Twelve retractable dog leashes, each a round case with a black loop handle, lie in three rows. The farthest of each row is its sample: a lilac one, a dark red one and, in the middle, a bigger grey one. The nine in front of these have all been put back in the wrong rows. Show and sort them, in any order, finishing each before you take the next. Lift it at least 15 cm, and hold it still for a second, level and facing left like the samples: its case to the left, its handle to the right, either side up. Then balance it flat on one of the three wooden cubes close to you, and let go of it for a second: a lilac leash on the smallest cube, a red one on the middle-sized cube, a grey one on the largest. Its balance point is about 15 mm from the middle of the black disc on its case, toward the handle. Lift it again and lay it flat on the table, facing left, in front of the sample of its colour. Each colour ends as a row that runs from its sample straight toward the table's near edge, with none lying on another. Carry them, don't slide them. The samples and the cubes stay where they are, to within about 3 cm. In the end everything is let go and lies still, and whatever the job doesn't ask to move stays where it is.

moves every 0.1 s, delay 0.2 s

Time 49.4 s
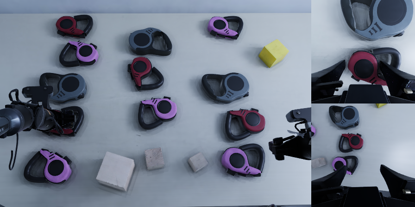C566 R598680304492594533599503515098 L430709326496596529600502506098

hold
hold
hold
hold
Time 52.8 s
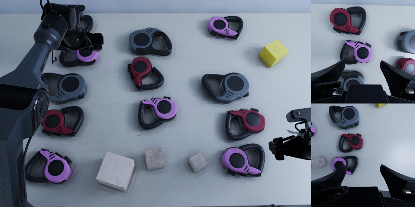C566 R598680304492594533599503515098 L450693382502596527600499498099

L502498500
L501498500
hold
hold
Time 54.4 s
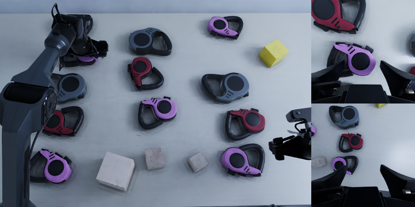C566 R598680304492594533599503515098 L451708386502597526600498498099

L496503504
L496502504
L496502503
L497502503501501501460
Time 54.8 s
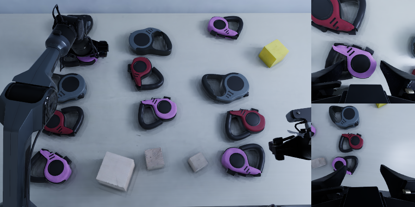C566 R598680304492594533599503515098 L451709386502596526600498498099

L497503503501501501460
L497502503501500500460
L498502502501500500460
L498502502501500500460
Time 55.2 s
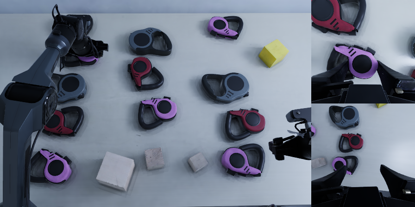C566 R598680304492594533599503515098 L451709387502596527600498498075

L498503501500500500460
L499502500
L499502499
L499502499
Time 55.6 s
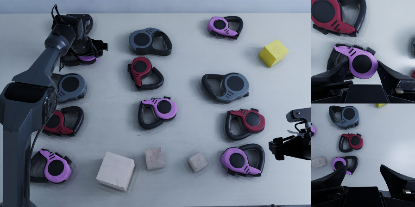C566 R598680304492594533599503515098 L451708387503596528600498497075

L499502499
L499502499
L499502499
L500502499
L500502498
L500502498
L500502498
L500502498
L500502498
L500501499
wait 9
L500497499
L500494498
L500480498501500500490
L500467499503500500490
L494455499503498500490
L488444503506496500490
L467442505508491500490
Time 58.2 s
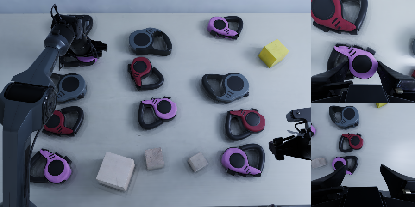C566 R598680304492594533599503515098 L450708385502597524600498498075

L449444505509486500490
L429451499508480500490
L417458492506477500490
L414462485505475500490
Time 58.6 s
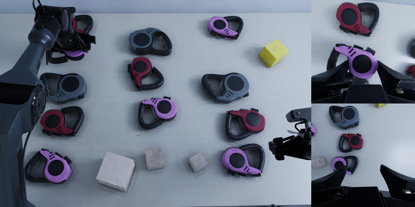C566 R598680304492594533599503515098 L439698385500597526600498508075

L416462481505475501490
L420462475505475501490
L422462472505476501490
L426463467505476502490
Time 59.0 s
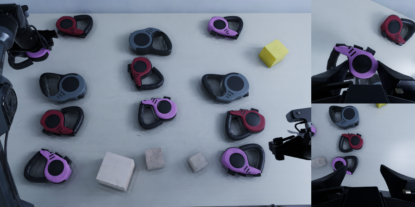C566 R598680304492594533599503515098 L411692380494597524593497536075

L427464463505475502490
L431465458505475502490
L433466454505475503490
L437467450505476503490
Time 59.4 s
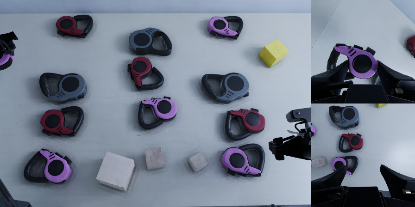C566 R598680304492594533599503515098 L386687368488597520580497560075

L440467448505476503490
L445467445505476504490
L448468443504475504490
L453469440504475504490
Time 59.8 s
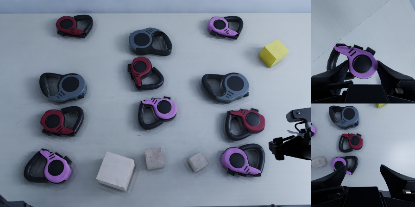C566 R598680304492594533599503515098 L363682349483597515557497582075

L456470438504475504490
L461471435504476504490
L465472433503476504490
L470473432503476505490
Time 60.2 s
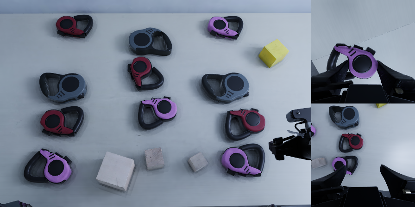C566 R598680304492594533599503515098 L350679332480597510534497594075

L474474431502475505490
L479475430502475505490
L483475430502475505490
L489476430502476505490
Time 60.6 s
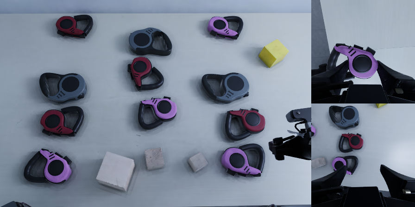C566 R598680304492594533599503515098 L339675308478597504506498600075

L492477431501476505490
L497478431501476505490
L501479431501475506490
L506480433500475506490
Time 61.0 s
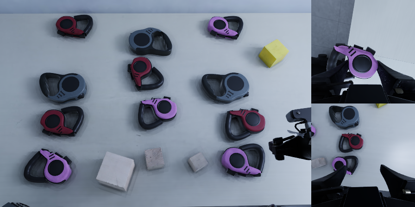C566 R598680304492594533599503515098 L335673285478598497478498597075

L509480434500475506490
L513481436500476506490
L516481437500476505490
L521483439499476505490
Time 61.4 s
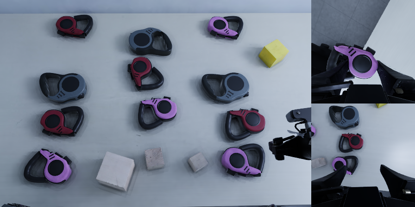C566 R598680304492594533599503515098 L337671263480598491451498587075

L524484441499475505490
L528485444498475505490
L530485446498476505490
L534486450498476505490
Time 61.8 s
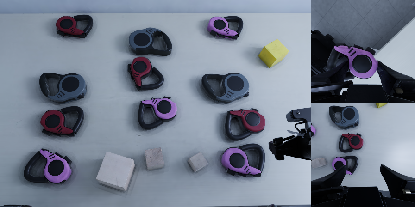C566 R598680304492594533599503515098 L343670243484598485428499570075

L536487452497476505490
L539487455497475505490
L540488458497475504490
L541489462497476504490
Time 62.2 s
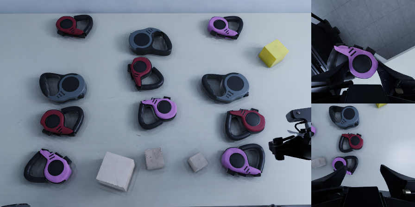C566 R598680304492594533599503515098 L354669226488597481412499547075

L542490465496477504490
L538490473496480504490
L532490478496483504490
L519490486496489504490
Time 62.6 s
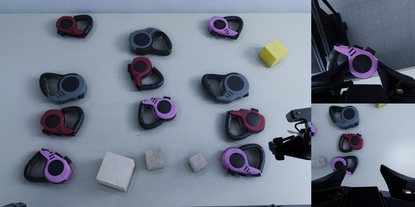C566 R598680304492594533599503515098 L367669213494597477402499521075

L511490491496494503490
L504490495497498503490
L501490497497499503490
L500490497497500504490
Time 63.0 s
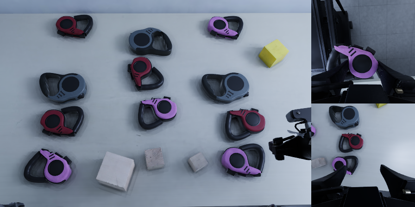C566 R598680304492594533599503515098 L373669209497597476400499509075

L499490498497500504490
L499490498496500504490
L499492498497500503490
L500495498
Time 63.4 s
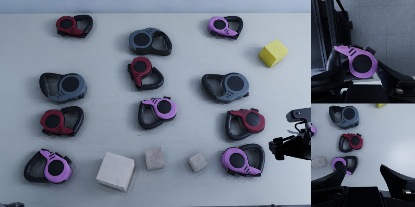C566 R598680304492594533599503515098 L374668209496597475400498508075

L500497499
hold
hold
hold
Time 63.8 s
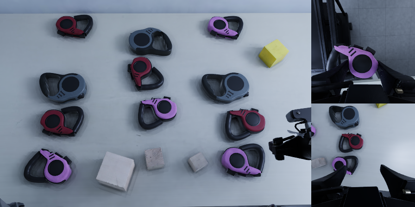C566 R598680304492594533599503515098 L374667208495596474400497508075

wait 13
L497500503500502500490
L494500506501504500490
L485500514501511500490
L478501521501518499490
L469502534502526498490
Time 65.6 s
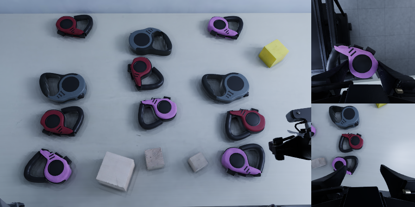C566 R598680304492594533599503515098 L373666209494596473401497510075

L464504543503531498490
L463506551503535497490
L464506556503536497490
L468506559503536497490
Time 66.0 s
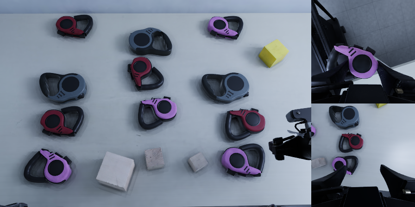C566 R598680304492594533599503515098 L364665220488596476407498538075

L471506561502536497490
L475506564502537497490
L479506565502537497490
L484506568502537497490
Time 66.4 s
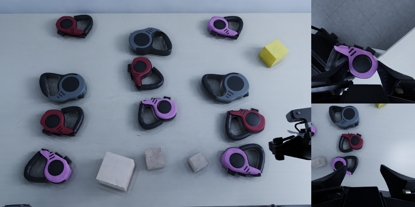C566 R598680304492594533599503515098 L356666239482597483430499572075

L488506570502536497490
L494506571502536498490
L498506571502536498490
L504507572501537498490
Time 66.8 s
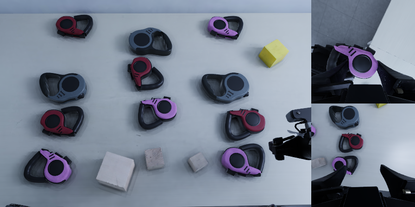C566 R598680304492594533599503515098 L352666261479597492465500594075

L508507573501537498490
L514507573501537498490
L518506572501536498490
L524506571501536498490
